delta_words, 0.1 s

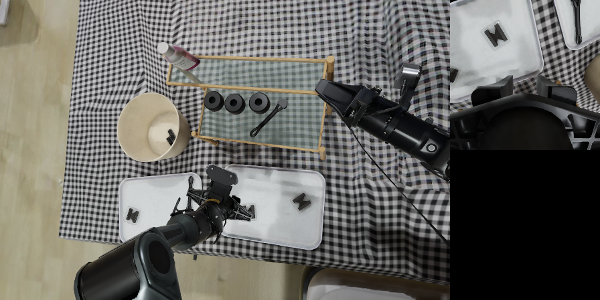R 3 565 188, -82 1 58, -1 -100 0, 9. L -240 775 -13, -9 97 22, -91 -17 37, 34. Camera 931, -30 95 13, 95 30 0

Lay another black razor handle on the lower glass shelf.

R left 2 down 1 near 2 tipaway 0 close 9 L left 68 down 28 near 45 tipaway 1 ccw 12 tipleft 1 open 1
